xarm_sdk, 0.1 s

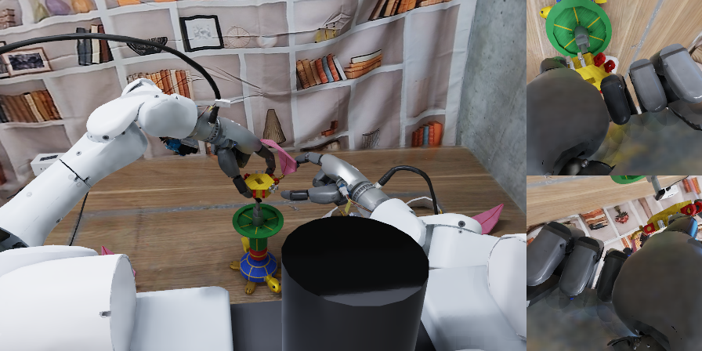R 482 -54 281, 34 77 -54, -94 33 -12, 65, tips -40 -136 230, -37 -210 230, -7 -148 128, 12 -151 122, 32 -151 116. L 502 20 272, -7 -10 -99, 83 -56 0, 60, tips -49 135 234, -50 208 233, -12 147 136, 10 150 133, 29 151 125. Camera -204 71 813, 80 -8 -59, -10 -99 0
right.set_servo_cartesian([482.0, -53.9, 280.8, -167.6, 56.2, -99.1])
right.set_gripper_position(571)
right.move_thumb(-40.0, -136.0, 229.8)
right.move_index(-36.6, -210.1, 229.9)
right.move_middle(-6.5, -147.9, 127.6)
right.move_ring(12.4, -150.9, 121.7)
right.move_little(31.7, -150.8, 115.8)
left.set_servo_cartesian([501.8, 19.8, 272.5, -180.0, 7.2, 55.9])
left.set_gripper_position(528)
left.move_thumb(-49.0, 134.7, 233.9)
left.move_index(-50.2, 207.9, 233.1)
left.move_middle(-12.4, 146.9, 136.0)
left.move_ring(10.1, 149.5, 132.6)
left.move_little(28.7, 151.4, 125.1)

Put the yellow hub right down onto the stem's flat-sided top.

right.set_servo_cartesian([468.2, -39.1, 287.5, -167.2, 57.0, -98.7])
right.set_gripper_position(588)
right.move_thumb(-39.9, -136.3, 229.8)
right.move_index(-36.7, -210.5, 229.9)
left.set_servo_cartesian([502.9, 20.1, 266.5, -179.9, 7.1, 56.2])
left.set_gripper_position(145)
left.move_thumb(-49.1, 134.5, 233.9)
left.move_index(-50.0, 207.4, 233.1)
left.move_ring(10.2, 149.5, 132.7)
